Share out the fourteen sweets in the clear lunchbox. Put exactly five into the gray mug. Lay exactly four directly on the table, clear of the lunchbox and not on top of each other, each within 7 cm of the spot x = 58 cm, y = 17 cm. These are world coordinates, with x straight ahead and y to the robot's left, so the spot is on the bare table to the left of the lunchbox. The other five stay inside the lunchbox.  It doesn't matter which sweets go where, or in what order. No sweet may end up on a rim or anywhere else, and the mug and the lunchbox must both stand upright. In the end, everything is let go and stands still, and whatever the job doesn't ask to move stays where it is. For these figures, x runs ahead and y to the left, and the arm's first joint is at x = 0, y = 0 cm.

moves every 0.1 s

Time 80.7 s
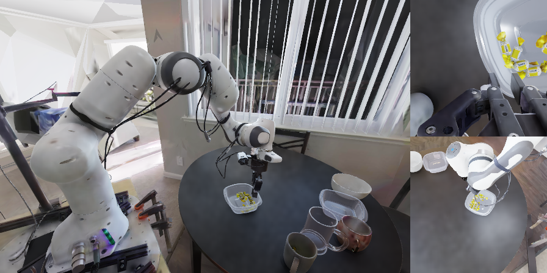C524 R558640397487594468515534593021e481505376

R488504513497507492500e490494512
R494502505499505494500e493494506
R497501499500503496500
R499500497500502496500
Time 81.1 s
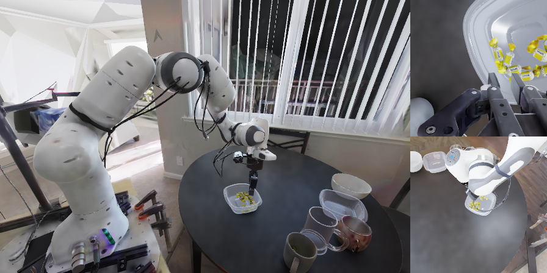C524 R556641401489593466520536591021e480505379

R499500498500502497500
R498500500501502497500
R497500501501502497500
R496500500
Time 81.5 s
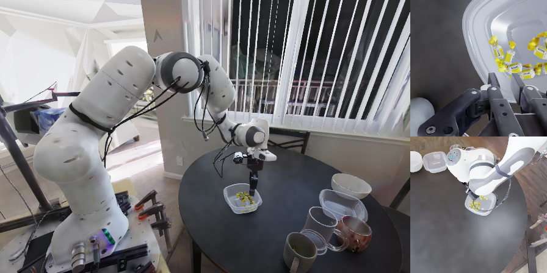C524 R556641400490594466521535591021e480505379

R496498499
R497496499
R498495500
R499495500
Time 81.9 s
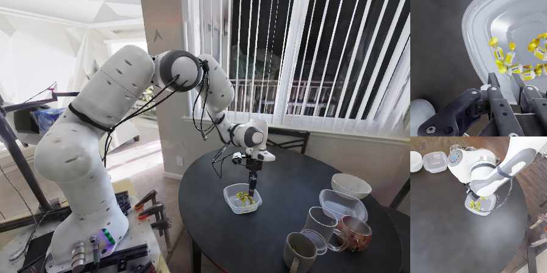C524 R555641400491594466522535591021e479504379

R499497500
hold
hold
hold
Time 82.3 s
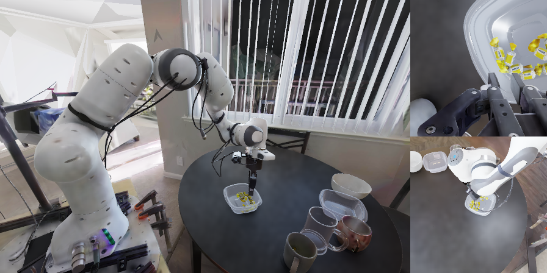C524 R555640400491594466523535591021e478503379

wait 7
R499516502
R497531503
R497537504500501500500
R495541504
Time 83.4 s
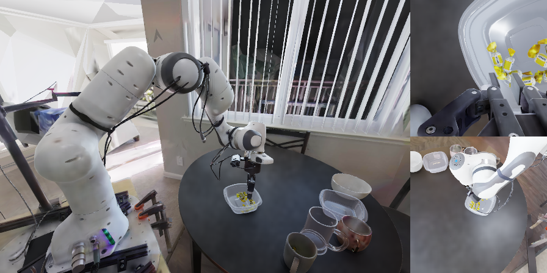C524 R553646400491594467522534591021e480506380

R495540504499503500500
R498530503
R501521503
R504512503
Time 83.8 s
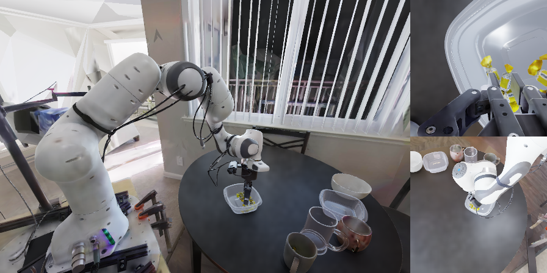C524 R551655401490594466524535591021e481511382

R506506502
R506503502
R506502502
R505503502
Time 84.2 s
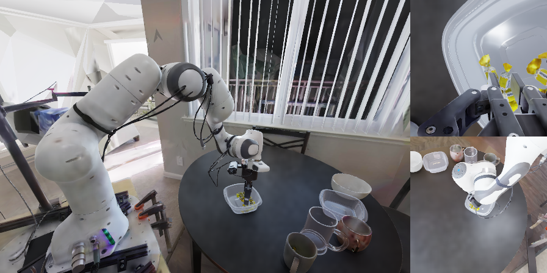C524 R551655401490594467524535591021e482511382

R503503501
R502507501
R501510500
R501512500
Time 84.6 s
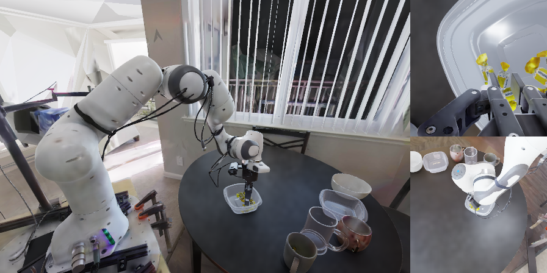C524 R552657401490594466525535590021e482513383

R500513500
R501511500
R501508501
R501505501
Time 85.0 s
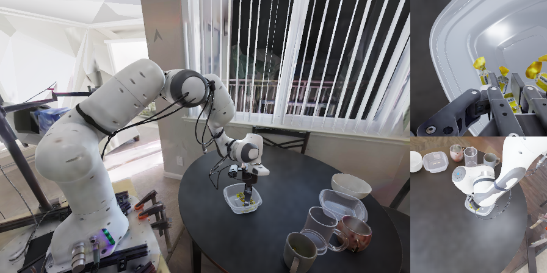C524 R552661401490593466525536590021e483516383

R501503501
R500501501501500499478
R500500501501500499478
R500500500501500500480
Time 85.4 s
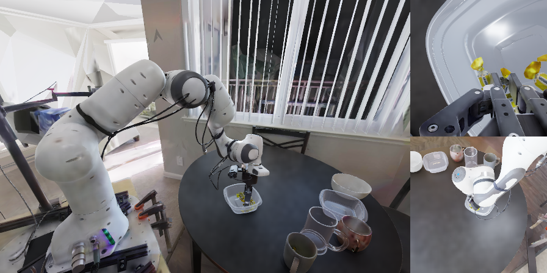C524 R552661401490594466525535590016e483516383

R499499500501500500484
R494495499501500500484
R489491498501500500484
R489477502
